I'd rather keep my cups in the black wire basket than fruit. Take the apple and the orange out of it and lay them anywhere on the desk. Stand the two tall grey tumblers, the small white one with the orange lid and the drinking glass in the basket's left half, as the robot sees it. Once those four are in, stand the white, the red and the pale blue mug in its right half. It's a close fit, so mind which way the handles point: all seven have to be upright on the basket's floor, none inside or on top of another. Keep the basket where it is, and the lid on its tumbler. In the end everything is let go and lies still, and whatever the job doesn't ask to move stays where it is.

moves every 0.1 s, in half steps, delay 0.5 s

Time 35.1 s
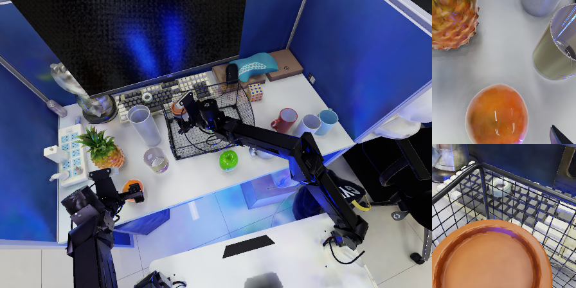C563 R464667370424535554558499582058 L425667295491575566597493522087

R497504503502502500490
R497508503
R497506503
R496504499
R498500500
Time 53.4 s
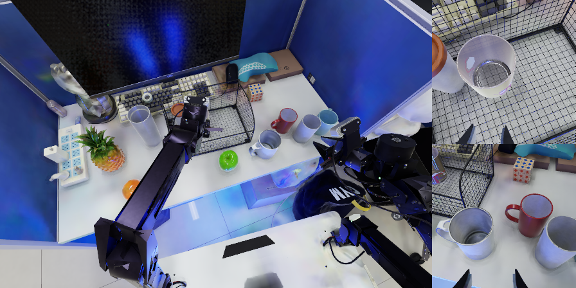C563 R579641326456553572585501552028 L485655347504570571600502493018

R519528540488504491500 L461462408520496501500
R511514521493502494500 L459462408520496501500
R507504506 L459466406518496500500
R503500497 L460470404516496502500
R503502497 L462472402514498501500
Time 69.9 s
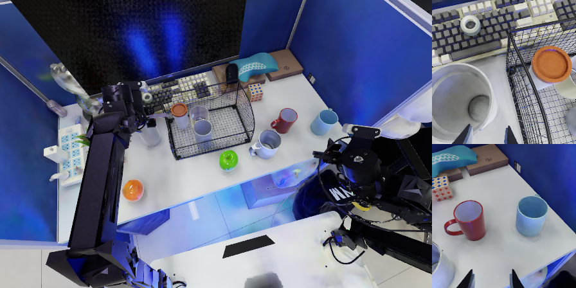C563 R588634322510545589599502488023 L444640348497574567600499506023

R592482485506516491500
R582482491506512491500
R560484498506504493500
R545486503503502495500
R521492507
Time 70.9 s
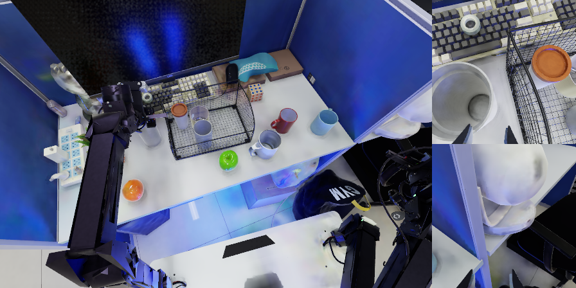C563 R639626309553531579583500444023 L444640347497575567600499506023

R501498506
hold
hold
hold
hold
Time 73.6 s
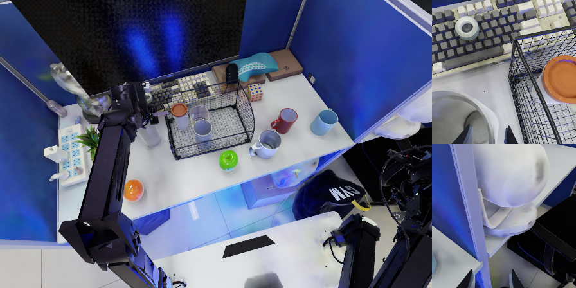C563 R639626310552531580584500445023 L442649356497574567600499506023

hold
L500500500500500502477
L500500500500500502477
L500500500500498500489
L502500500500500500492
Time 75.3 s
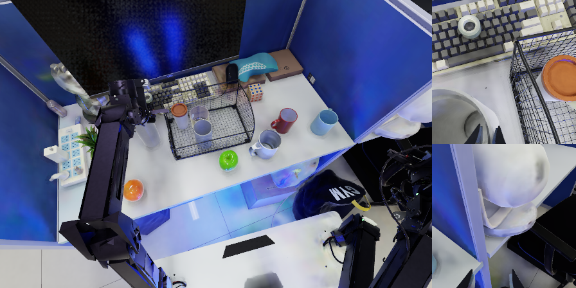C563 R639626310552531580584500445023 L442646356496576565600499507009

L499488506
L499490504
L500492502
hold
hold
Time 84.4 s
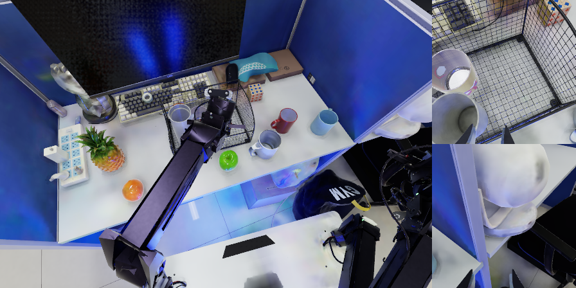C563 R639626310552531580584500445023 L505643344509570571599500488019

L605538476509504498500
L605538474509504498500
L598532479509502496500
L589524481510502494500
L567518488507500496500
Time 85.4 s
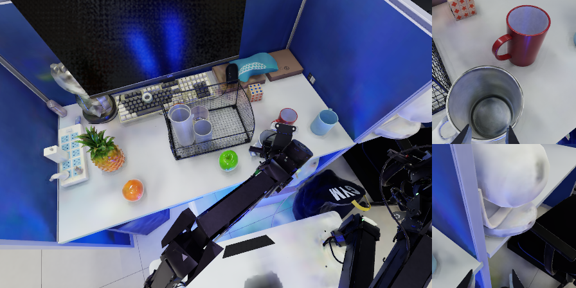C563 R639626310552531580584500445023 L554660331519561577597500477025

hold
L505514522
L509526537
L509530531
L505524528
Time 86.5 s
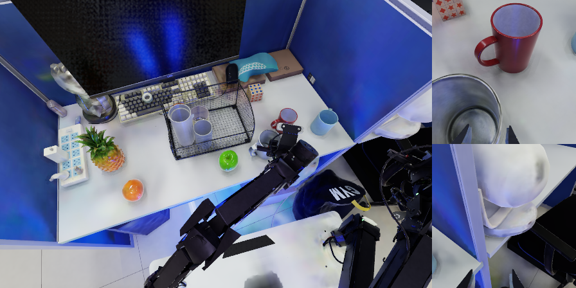C563 R639626310552531580584500445023 L560666337518559579598499479025

L507512512
L506512510
L504508507
L503504503
L504502501
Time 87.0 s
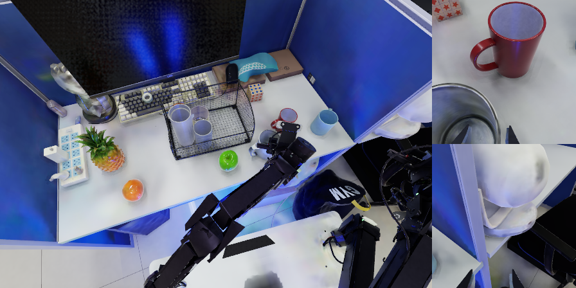C563 R639626310552531580584500445023 L561669340518559579598499478025

hold
L502502499
L502502499
hold
hold
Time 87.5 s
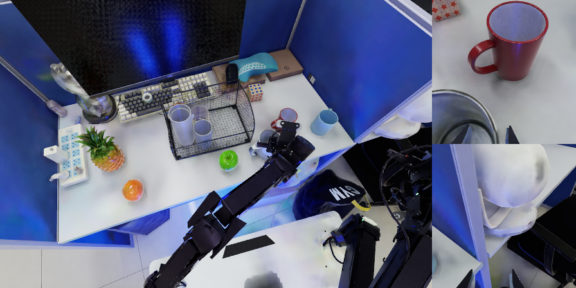C563 R639626310552531580584500445023 L561671342518559579598499478025

L500502500500502500475
L500502500502502500475
L500502500500500500488
L499502498500500500491
L499504498500500502491
L499504498500500502491
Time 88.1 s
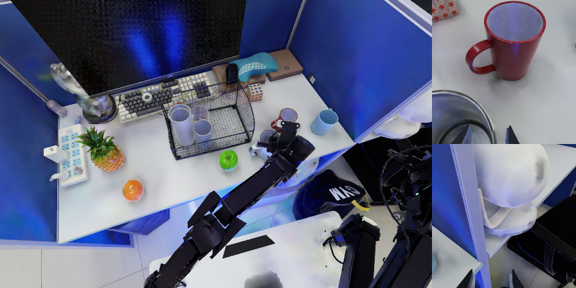C563 R639626310552531580584500445023 L562671342519559578597499477025

L499492498
L499482498
L497468497
L500448500
L501452502
L503458503505498495491
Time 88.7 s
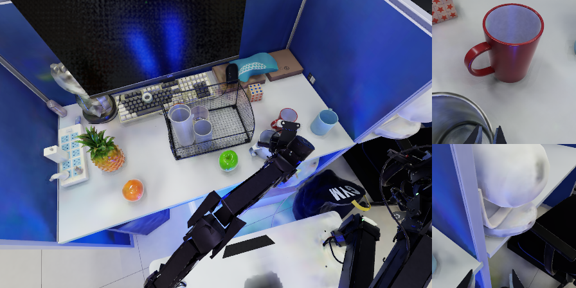C563 R639626310552531580584500445023 L562671342520558579597499477010

L503472503505498495491
L503476503505500495491
L505474505505500495491
L505474505505500495491
L505476505505500495491
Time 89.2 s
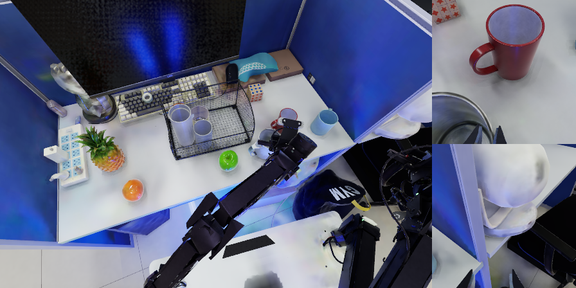C563 R639626310552531580584500445023 L561668342518561577597501476010

L503484503
L501492502
L502496500
hold
hold
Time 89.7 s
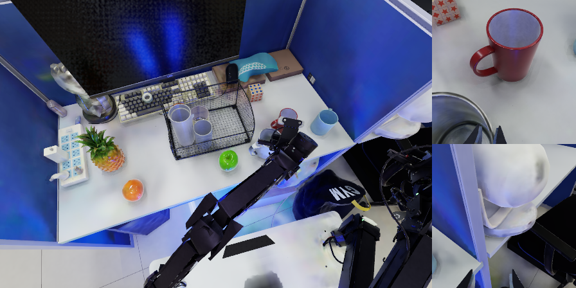C563 R639626310552531580584500445023 L561666342519560577597500477010

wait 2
L488474489500502500491
L479448476500504502491
L461424466498510501491
L448420461496512501491
L432428467493514502491
L423432479495514505491
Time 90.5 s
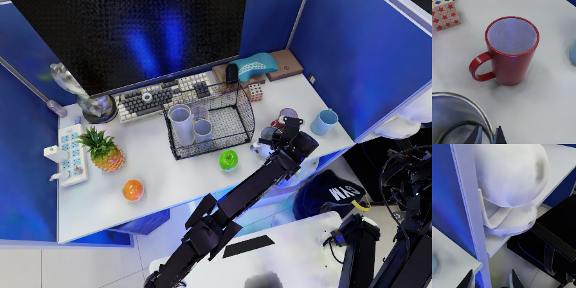C563 R639626310552531580584500445023 L561664342520559578597499476010

L417440504494518507491
L417448521494520507491
L422464549495522505491
L432474568497522503491
L446494586498524501491
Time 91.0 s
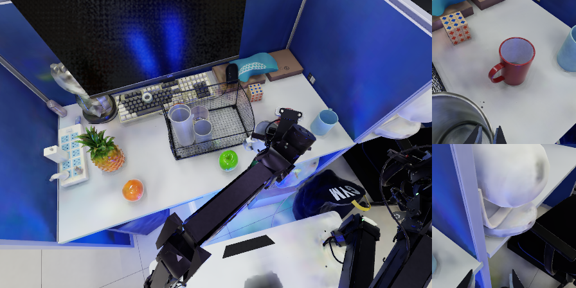C563 R639626310552531580584500445023 L551643335526558577595498469010

L458518595497526503491
L473546594495526503491
L482558592496526501491
L496576583498524500491
L502588575498524500491
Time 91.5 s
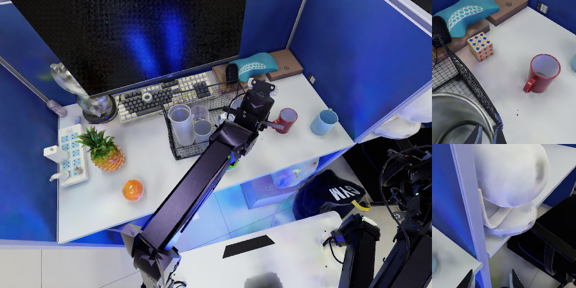C563 R639626310552531580584500445023 L531628346534558574591499458010

L507588557499520498491
L508580543500518498491
L508562527501514496491
L510548517503512497491
L508528508501508496491
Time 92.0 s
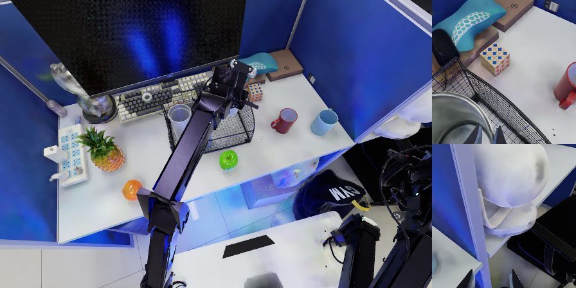C563 R639626310552531580584500445023 L523637368543559569585500447010

L508518502499506496491
L506512499499504498491
L506510499
L506510499
L506510499
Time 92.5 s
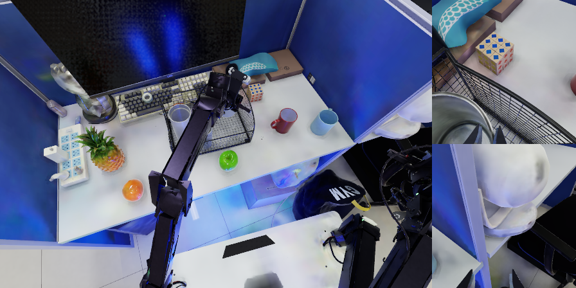C563 R639626310552531580584500445023 L522653377549559564579501439010

L505510497
L502508499
hold
hold
hold
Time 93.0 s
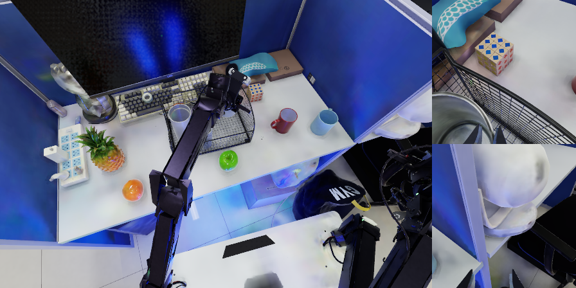C563 R639626310552531580584500445023 L523654378549559564579501438010

hold
L501516504498502500491
L502532507498504500491
L501542506
L499536504500504500491
L497528505
L499518504
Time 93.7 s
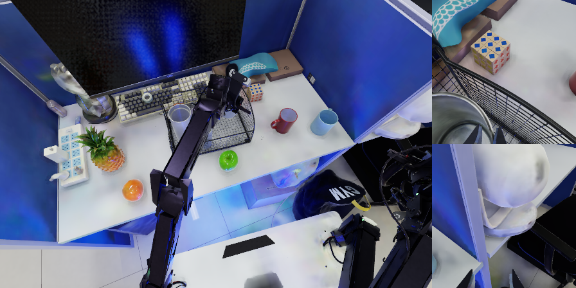C563 R639626310552531580584500445023 L523656377551559563578500437010

L500516502
L500516500500502500491
L502518500
L500516500
L498516500
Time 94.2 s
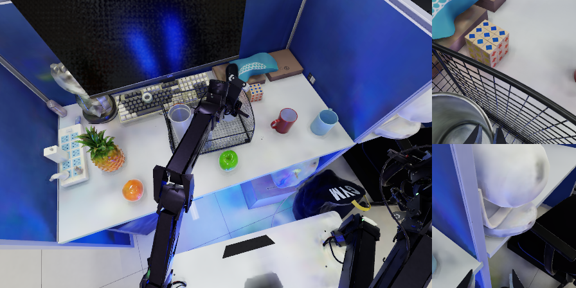C563 R639626310552531580584500445023 L523663378553559561576499435010

L500514500500502500491
L500510500
L500506500
L500504500
hold
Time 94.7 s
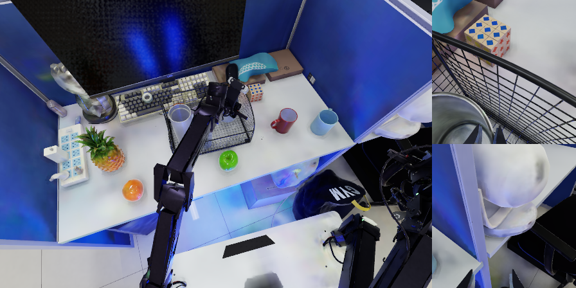C563 R639626310552531580584500445023 L523667379553559561576499435010

hold
hold
hold
L500500500500500500514
L500500498500500500510
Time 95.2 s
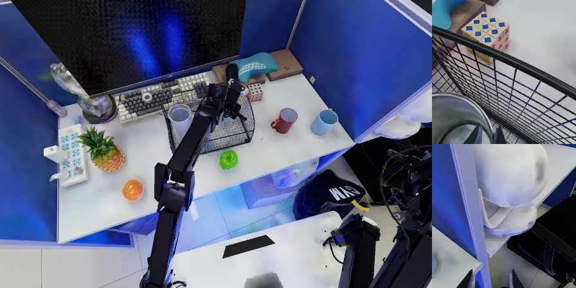C563 R639626310552531580584500445023 L523668379554559561575500434010

L500500498498500500507
L499504498
L499504496
L499508496
L497488495
L497468495
L492454492
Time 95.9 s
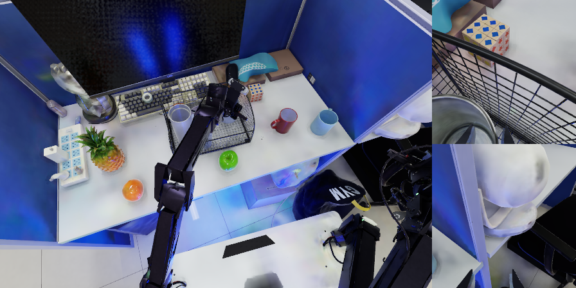C563 R639626310552531580584500445023 L524667379554558561575500434019

L489448487
L490462489
L495478495
L499492498
L500494498
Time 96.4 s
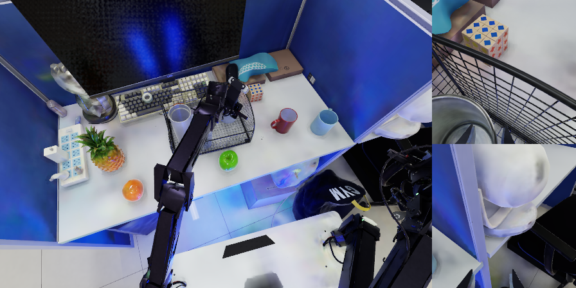C563 R639626310552531580584500445023 L523665379554559560575499434019

L500494498
L500494498
L500494498
L500494498
L500496500
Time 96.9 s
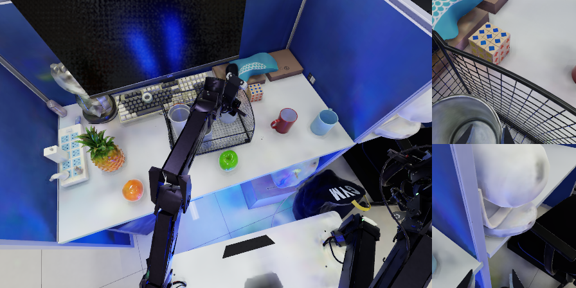C563 R639626310552531580584500445023 L521660378553559560575499434019

L502500500
hold
hold
R477512517497498503500 L496496485502496500507
R455524534493498504500 L490490467502494499507
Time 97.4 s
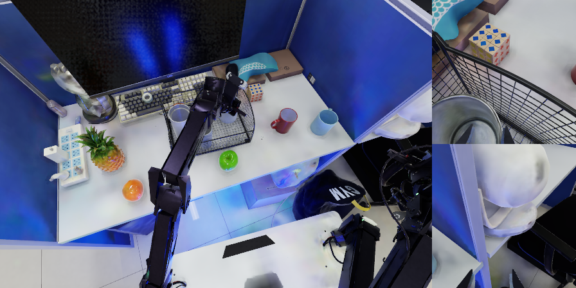C563 R639626310552531580584500445023 L521659377553559560575499434019

R437536548490502508500 L489478454505488497511
R432546551487508511500 L487468452509486496508
R427548554485508511500 L479466433509480496511
R427542554487508511500 L473464417510476494508
R424538558489506512500 L458458410512472495511
R422538559489506512500 L446456411512472493508
R422540559487504509500 L430462415512472495511
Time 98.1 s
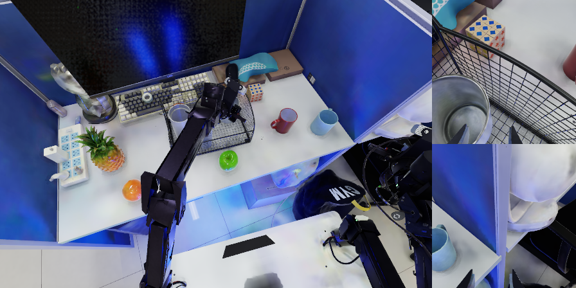C563 R628630319545536581588499452023 L520658369552559562578498437030

R422540559487504509500 L425466418512472495508
R420538559487502509500 L423470417512474495511
R419538561487502509500 L421470419509474496508
R419538561485500509500 L419470418509474496511
R417542560485498509500 L415474418509474498508
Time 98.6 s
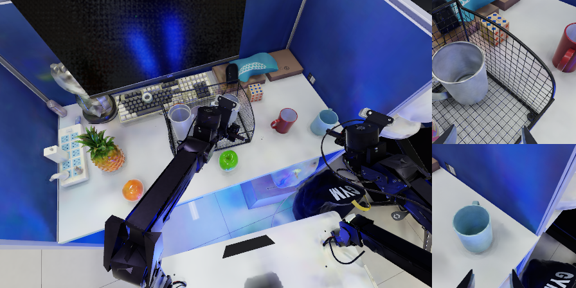C563 R607642335542551575588499452023 L511649347542553574587499451047

R416542558485498509500 L416480414507474498511
R416542558484498508500 L418480414507474498508
R424538551484500508500 L419480412506474499511
R431536545484500506500 L419482412504474499508
R449528533486500505500 L419484412504474501511
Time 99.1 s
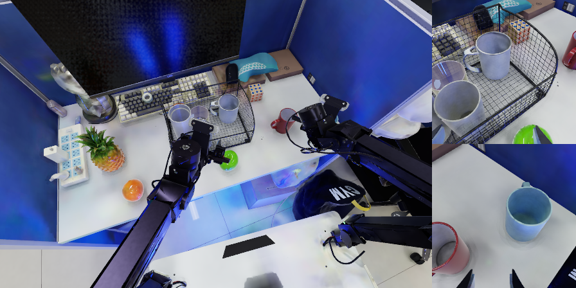C563 R587651351537562569588500453023 L495640325531544584594499466065

R461522523489498503500 L419486412504474501508
R484510508494500501500 L423490417502476500500
R496504499 L430492425500478502500
R504500493 L446498442498482501500
R505498495 L459498455500488502500
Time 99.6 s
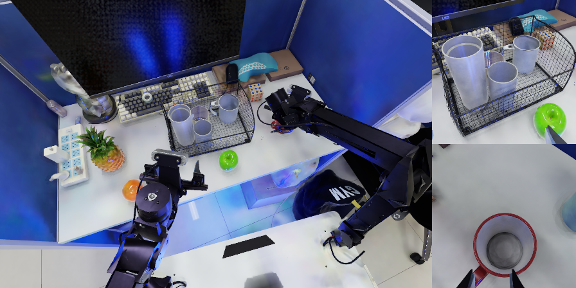C563 R567661365531572562589501455023 L476631303516535592599499484082

R505498495 L479502478498494501500
R505500495 L493504494
R503500497 L500506502
R503498497 L499504504
L497504505
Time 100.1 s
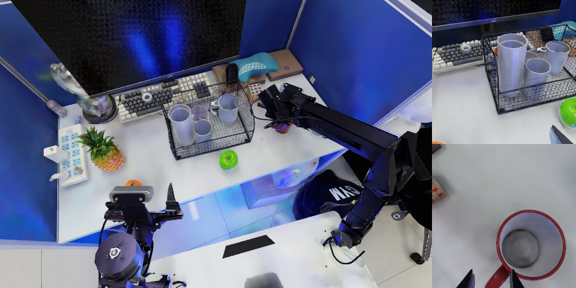C563 R563663368529574561589501455023 L461626285499530595600498501087

L497502505
L497502503
hold
hold
hold
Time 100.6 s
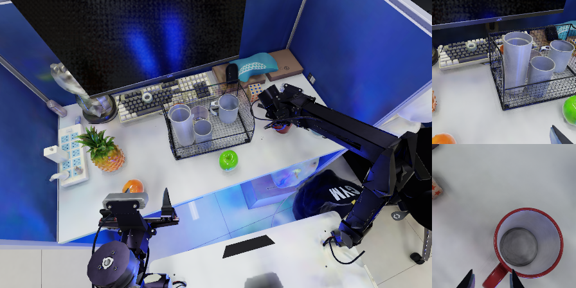C563 R563663367530574560589500455023 L459626282498530595600498502087

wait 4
R509516515
R514530526
R514530528
R508532525
R503528521
R499528520
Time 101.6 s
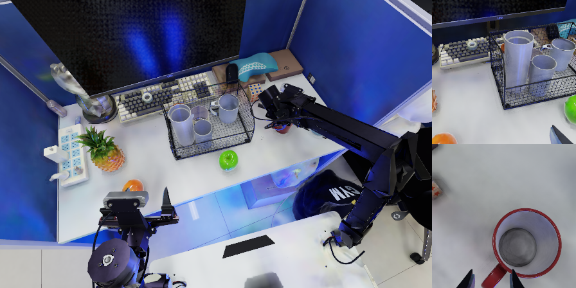C563 R564663367530574560589500455023 L459626283498531595600499503087

R500524516
R501520515
R499518512
R499520512
R499522512
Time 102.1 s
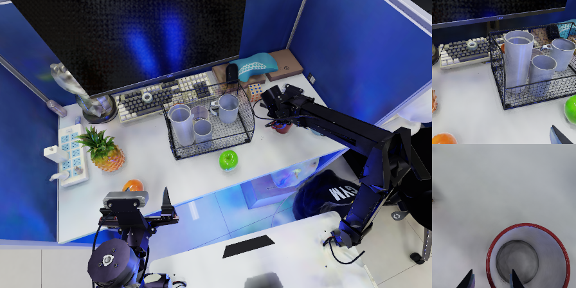C563 R567668372532573560589500454023 L459626283498531595600499503087

R499520512
R498514508
R497510505
R495508503
R495508503
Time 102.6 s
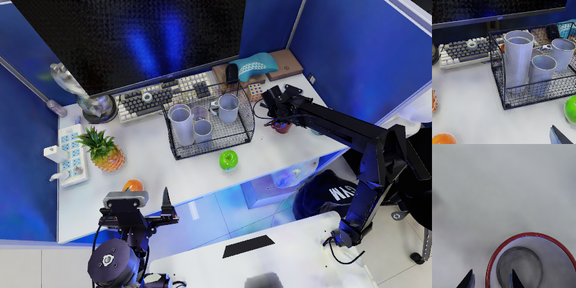C563 R568671374531573560589500454023 L459626283498531595600499503087

R497508503
R497508503
R498506501
R498504501
hold
hold
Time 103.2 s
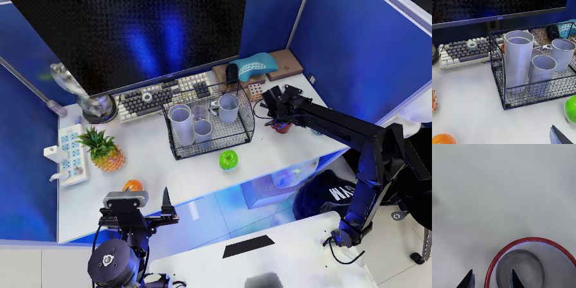C563 R568672375531574560589500454023 L459626283498531595600499503087

hold
hold
R500500500500500500477
R500498500500500500477
R500498500500500500490
